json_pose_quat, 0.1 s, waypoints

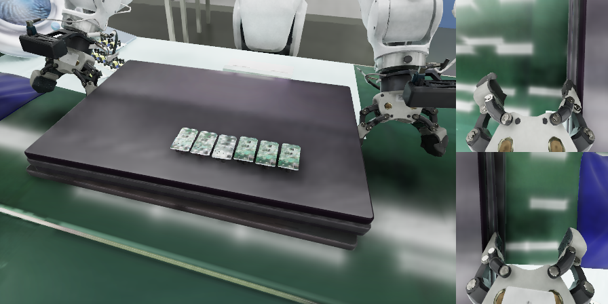R 561 -332 32, 67 -9 -73, 2 -99 14, 119. L 534 347 27, 66 15 -74, 6 -99 -14, 118. Camera 955 150 364, -70 -19 -68, -27 96 1
{"right": {"position": [0.561, -0.332, 0.032], "rotation": [0.060, 0.931, 0.032, 0.360], "gripper": 0.119}, "left": {"position": [0.534, 0.347, 0.027], "rotation": [0.076, -0.932, -0.006, -0.353], "gripper": 0.118}}

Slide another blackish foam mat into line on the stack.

{"right": {"position": [0.560, -0.327, 0.032], "rotation": [0.053, 0.930, 0.039, 0.361], "gripper": 0.120}, "left": {"position": [0.537, 0.332, 0.026], "rotation": [0.062, -0.933, 0.006, -0.355], "gripper": 0.120}}
